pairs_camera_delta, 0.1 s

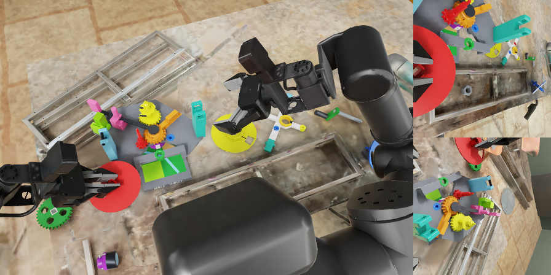R 24 -68 684, -80 14 59, 22 -84 50, 105. L -217 102 687, 68 8 73, 34 84 -42, 18. Camera 877, 0 -52 -86

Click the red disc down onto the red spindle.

R: position x=+0 y=+0 z=+0 grip=+1 | L: position x=+0 y=-25 z=-15 rotation rx=+1.6 ry=-3.9 rz=-8.2 grip=-18
